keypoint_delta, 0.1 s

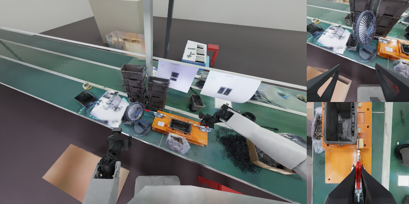R 403 747 357, -38 91 14, 33 0 94, 11. L -184 614 214, 0 59 81, 100 0 0, 89. Base. Camera 893, 1 79 62, 100 -1 0

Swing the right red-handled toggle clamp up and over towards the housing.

R502504497496503477513503522 L500500500496500500505500500 B500500500
